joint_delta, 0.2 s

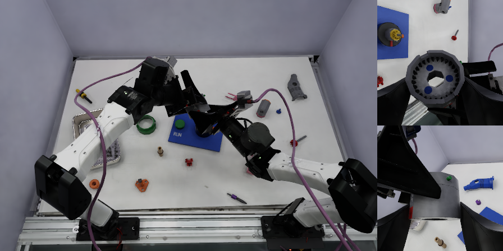R joints 45 77 34 54 5 28, 301 -1 268, 75 63 18, 63 -61 -48, 68. L joints -33 86 83 -33 17 -50, 319 19 273, 48 -66 -57, -6 -68 73, 69. Camera -155 47 969, 50 -1 -87, -1 -100 1

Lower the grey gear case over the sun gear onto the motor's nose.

R500500500500500500459 L500500500500500500459
